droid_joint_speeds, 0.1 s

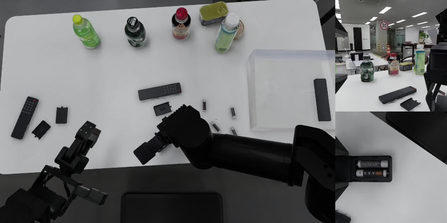R joints -64 -17 105 -83 10 34 59, 396 -6 32, 1 0 -100, 77 64 1, 38. L joints -15 72 -73 -119 -33 27 33, 390 218 181, 88 -45 -13, -12 7 -99, 56. Camera 304 1 853, 20 2 -98, 1 -100 -2

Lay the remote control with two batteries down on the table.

[0.06, 0.06, 0.01, 0.16, 0.01, -0.09, -0.08, 0.82, 0.10, 0.22, 0.36, -0.01, 1.82, -0.75, 0.05, 0.47]
